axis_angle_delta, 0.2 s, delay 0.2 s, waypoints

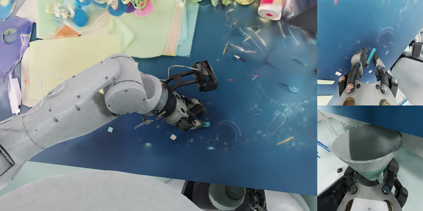R 84 -57 -114, 69 69 -21, 69 -72 -8, 80. L 247 0 14, -18 -41 -89, -81 -45 37, 15. Camera 157 -200 861, 14 33 -93, 6 -94 -33

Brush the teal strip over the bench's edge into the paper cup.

right position: -0.1 0.0 0.0; rotation: -0.70 0.72 0.00 0.4; gripper: 7.8
left position: -6.6 -2.9 0.1; rotation: -0.78 -0.16 -0.61 1.2
